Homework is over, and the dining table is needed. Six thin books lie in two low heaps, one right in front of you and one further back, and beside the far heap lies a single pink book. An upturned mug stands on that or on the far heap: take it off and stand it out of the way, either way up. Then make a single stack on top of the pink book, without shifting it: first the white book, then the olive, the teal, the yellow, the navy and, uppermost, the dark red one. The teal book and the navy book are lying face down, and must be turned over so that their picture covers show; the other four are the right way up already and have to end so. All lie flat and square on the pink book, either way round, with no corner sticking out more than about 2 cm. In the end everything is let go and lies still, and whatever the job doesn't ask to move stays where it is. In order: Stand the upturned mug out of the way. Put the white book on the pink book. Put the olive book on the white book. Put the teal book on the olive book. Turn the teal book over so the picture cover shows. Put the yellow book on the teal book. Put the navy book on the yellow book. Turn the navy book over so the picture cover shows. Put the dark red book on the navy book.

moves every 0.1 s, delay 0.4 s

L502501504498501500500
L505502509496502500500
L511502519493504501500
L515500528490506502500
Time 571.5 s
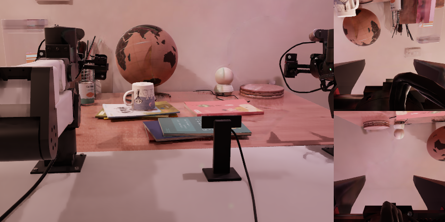C513 R591529500489509599401494490088 L444526485493503600400492494088

L517500533489507503500
L518499534489507503500
L514500527492505502500
L514502527491505502500
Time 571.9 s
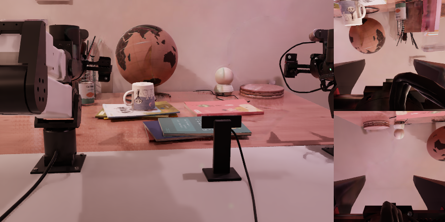C513 R591529500489509599401494490088 L448531492499517599400492501088

L515504530488506502500
L514503526490506502500
L516507525489507502500
L518509528486508502500
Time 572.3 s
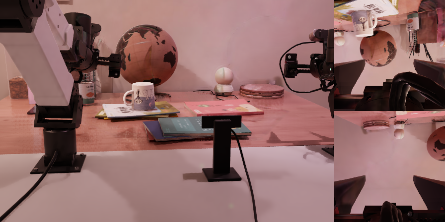C513 R591529500489509599401494490088 L454532503507532595401491510088

L516507524488507502500
L516508524488507502500
L518510528486507502500
L516509524487507502500
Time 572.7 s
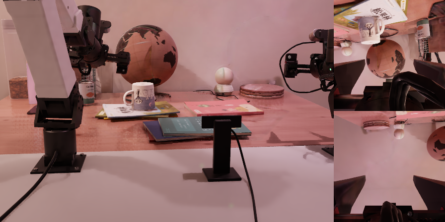C513 R591529500489509599401494490088 L459534514514547587402491520088

L516510522487507502500
L516511524486507502500
L516510523487507501500
L513510517489506501500
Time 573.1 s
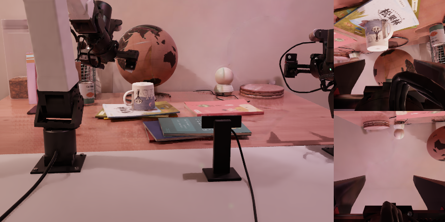C513 R591529500489509599401494490088 L465536524519560578404493528088

L512509513491505501500
L510508511492505501500
L508507509493504501500
L506506507495503501500
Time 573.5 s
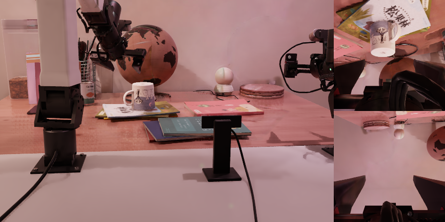C513 R591529500489509599401494490088 L470539533523571567407497536088

L505505506496503501500
L506505506496503500500
L506505506496503500500
L506505506496503500500
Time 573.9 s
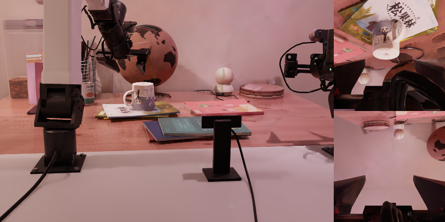C513 R591529500489509599401494490088 L473540537525576560408499540088

L504505504496502501500
L503504502497502501500
L502504500
L501504500
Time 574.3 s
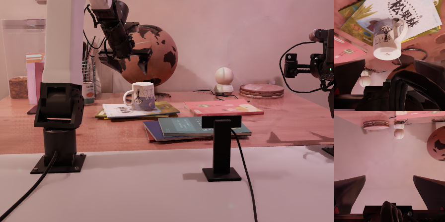C513 R591529500489509599401494490088 L474541540526578557409500542088

L501504501
L501504501
L501502500
hold
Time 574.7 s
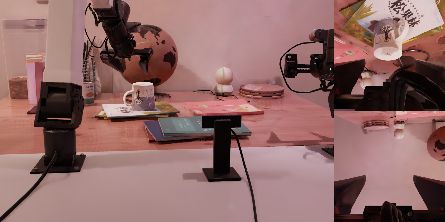C513 R591529500489509599401494490088 L475541540526579555410500543088

hold
L503506504
L506513508
L509520513
